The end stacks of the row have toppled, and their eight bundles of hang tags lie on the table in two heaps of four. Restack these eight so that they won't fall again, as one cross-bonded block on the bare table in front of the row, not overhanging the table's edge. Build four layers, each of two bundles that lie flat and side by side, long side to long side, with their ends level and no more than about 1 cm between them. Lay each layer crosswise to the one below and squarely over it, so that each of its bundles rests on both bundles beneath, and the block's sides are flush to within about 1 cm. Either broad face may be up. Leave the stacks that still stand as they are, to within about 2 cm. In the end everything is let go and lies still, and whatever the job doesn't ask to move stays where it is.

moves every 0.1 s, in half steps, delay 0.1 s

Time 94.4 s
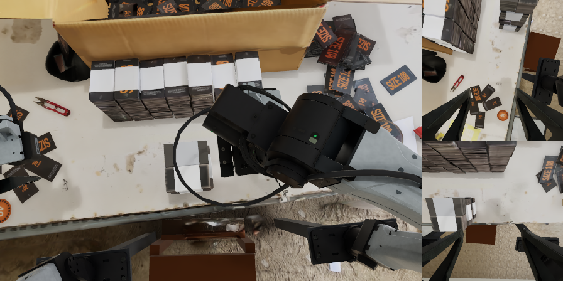C579 R519632267497598517600502508097 L417629267537592514526505403075

hold
hold
hold
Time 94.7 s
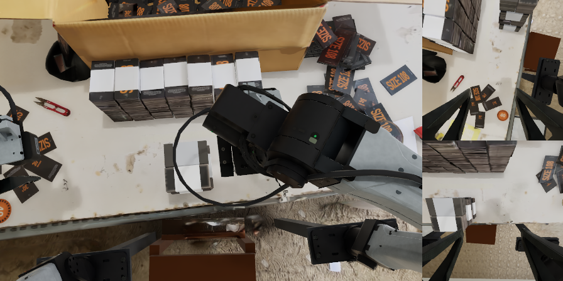C579 R519632267497598517600502508097 L417629267537592514526505403075

done
